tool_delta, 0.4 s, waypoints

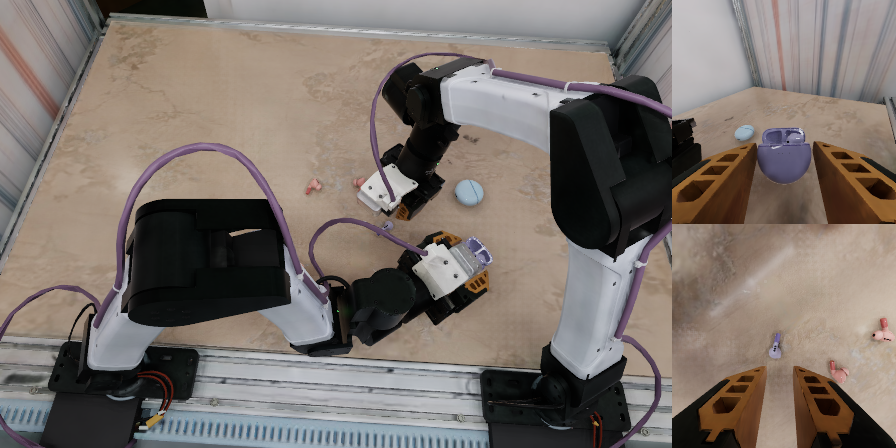R 107 667 403, -24 95 -18, -73 -5 68, 24. L 199 614 283, 82 11 56, 55 9 -83, 49. Camera 716, 2 87 48, 100 -2 0

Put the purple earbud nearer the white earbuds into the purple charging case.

R506498505502503498501 L500500500500500500496
